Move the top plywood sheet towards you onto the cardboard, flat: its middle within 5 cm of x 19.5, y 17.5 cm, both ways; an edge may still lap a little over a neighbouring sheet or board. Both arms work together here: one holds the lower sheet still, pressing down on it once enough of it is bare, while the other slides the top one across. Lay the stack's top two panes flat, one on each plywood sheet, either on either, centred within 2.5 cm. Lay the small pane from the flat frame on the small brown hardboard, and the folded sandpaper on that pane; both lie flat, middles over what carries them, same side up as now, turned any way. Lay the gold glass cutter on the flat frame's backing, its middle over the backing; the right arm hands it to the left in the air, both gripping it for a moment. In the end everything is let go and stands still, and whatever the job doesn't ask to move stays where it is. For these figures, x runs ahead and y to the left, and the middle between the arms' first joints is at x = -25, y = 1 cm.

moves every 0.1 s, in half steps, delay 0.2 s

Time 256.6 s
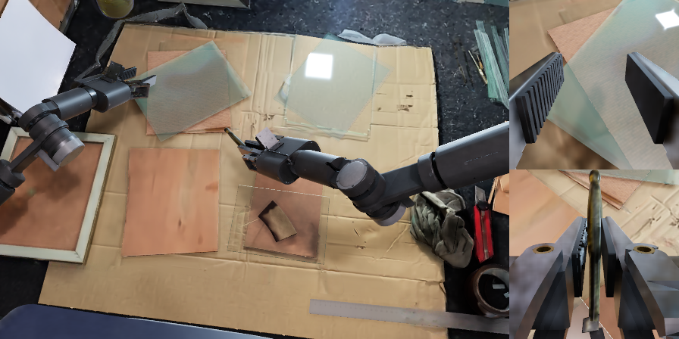C564 R492718365453571552575500567010e599610317 L433730420535560572590500457045e356702296

hold
hold
L507494493494494501500
L514488486490488499500
L524480487490488497500
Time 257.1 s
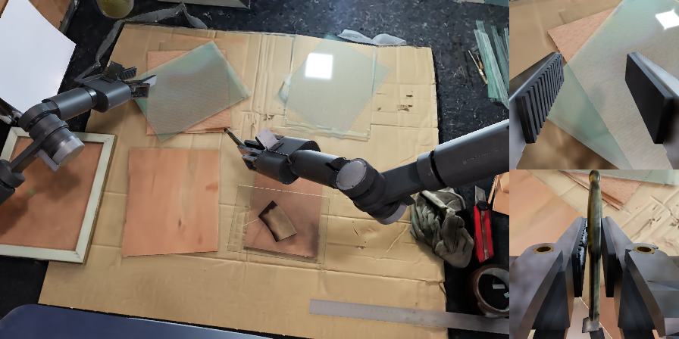C564 R492718365453571553574500567010e598608317 L433730420535560572590500457045e356702296

L524480487490490497500
L521480489494492497500
L519482489492490497500
L520484485490488497500
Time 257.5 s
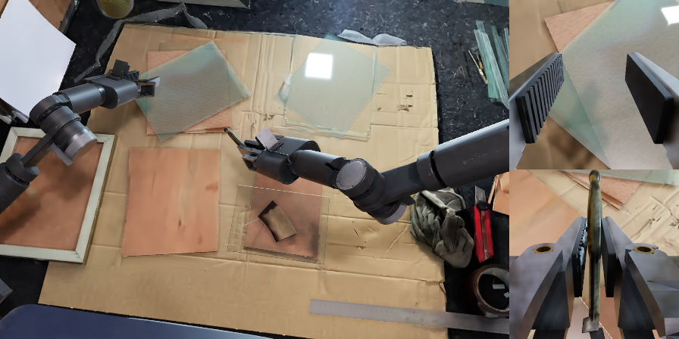C564 R492718365453571553574500567010e598608317 L436728416528567569594496466045e364702300

L524478487492488497500
L524480487492488497500
L521484489492492499500
L521484489492492499500
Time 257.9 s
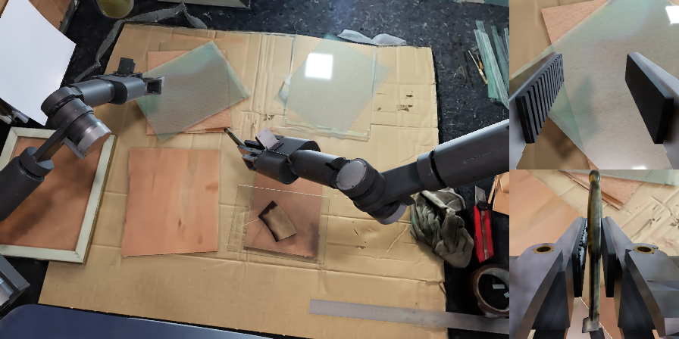C564 R492718365453571553574500567010e598608317 L439725413522571566597492476045e372702303

L520482487490488497500
L522482485490488497500
L522480487490488497500
L521482489492490497500
